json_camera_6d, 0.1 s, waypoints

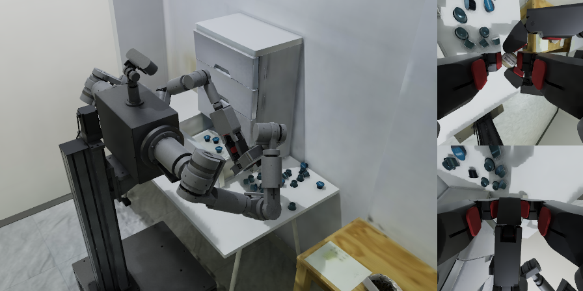R 119 93 1890, -24 31 92, -82 44 -36, 14. L 122 97 1884, 42 91 9, 31 -6 -95, 46. Camera 1316, 0 -83 -56
{"right": {"position": [0.119, 0.093, 1.890], "rotation": [0.522, 0.840, -0.150, -0.819, 0.444, -0.362], "gripper": 0.014}, "left": {"position": [0.122, 0.097, 1.884], "rotation": [0.853, -0.421, 0.307, 0.314, -0.055, -0.948], "gripper": 0.046}}

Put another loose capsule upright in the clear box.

{"right": {"position": [0.120, 0.095, 1.888], "rotation": [0.518, 0.842, -0.151, -0.821, 0.439, -0.364], "gripper": 0.001}, "left": {"position": [0.123, 0.099, 1.884], "rotation": [0.850, -0.424, 0.313, 0.320, -0.055, -0.946], "gripper": 0.061}}
